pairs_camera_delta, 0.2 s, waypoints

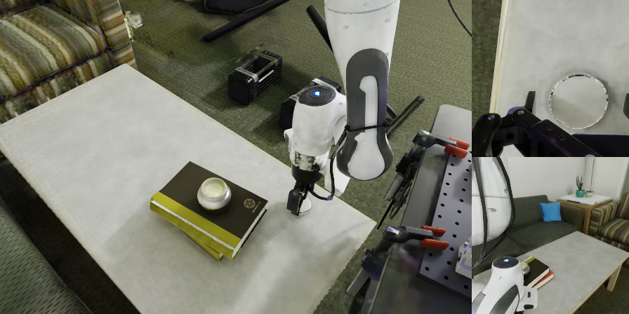R 179 120 897, 7 70 71, -53 62 -57, 89. Camera 771, 0 -67 -75

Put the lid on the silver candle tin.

position x=-5 y=+6 z=+12 rotation rx=+0.6 ry=+0.0 rz=+0.8 grip=+1
